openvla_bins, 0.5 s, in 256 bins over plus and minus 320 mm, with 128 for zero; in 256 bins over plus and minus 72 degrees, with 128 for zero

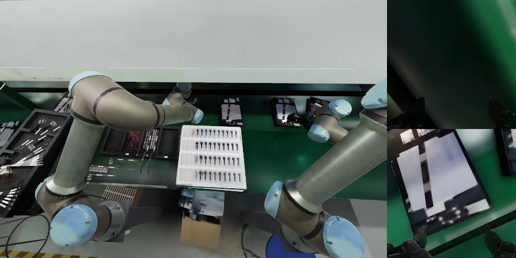R 632 -28 951, 0 20 98, 86 49 -10, 82. L -68 -201 1089, -6 11 99, -56 82 -13, 87. Camera 907, -3 -46 -89

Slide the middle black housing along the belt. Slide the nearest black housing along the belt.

142 128 130 128 130 140 240 72 134 126 125 111 113 254
